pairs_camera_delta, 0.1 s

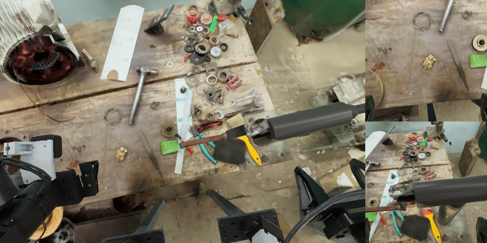R 246 83 331, -14 -68 72, 99 -13 6, 98. L -244 104 435, -5 -25 97, 99 -15 1, 98. Camera 757, 0 -23 -97

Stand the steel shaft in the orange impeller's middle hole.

L: position x=+13 y=-8 z=+8 rotation rx=-0.7 ry=+1.7 rz=+2.7 grip=-40
